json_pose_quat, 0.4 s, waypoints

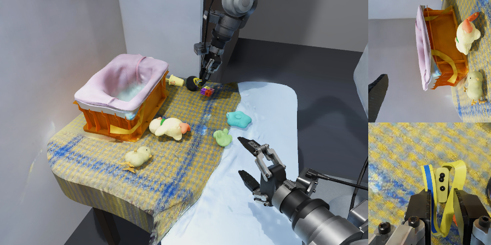R 472 -246 96, 28 19 -94, 58 -82 1, 21. L 289 169 190, 69 -70 -16, -16 7 -99, 88. Camera 291 561 601, 22 -73 -65, -96 -29 0
{"right": {"position": [0.472, -0.246, 0.096], "rotation": [0.049, -0.938, -0.300, -0.167], "gripper": 0.021}, "left": {"position": [0.289, 0.169, 0.190], "rotation": [0.227, -0.310, 0.696, -0.607], "gripper": 0.088}}

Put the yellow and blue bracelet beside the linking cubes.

{"right": {"position": [0.464, -0.343, 0.083], "rotation": [0.011, -0.982, -0.066, -0.175], "gripper": 0.000}, "left": {"gripper": 0.089}}
